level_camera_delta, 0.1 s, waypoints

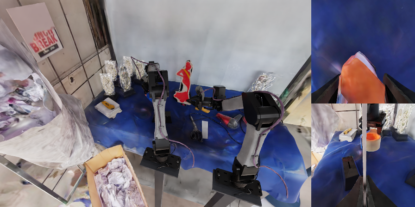R 213 584 688, -90 22 37, 39 1 92, 3. L -50 639 854, -19 95 26, 78 -2 62, 55. Camera 765, 0 66 75, 100 0 0

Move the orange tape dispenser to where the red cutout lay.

R500500500501500500497 L530518531499499502459
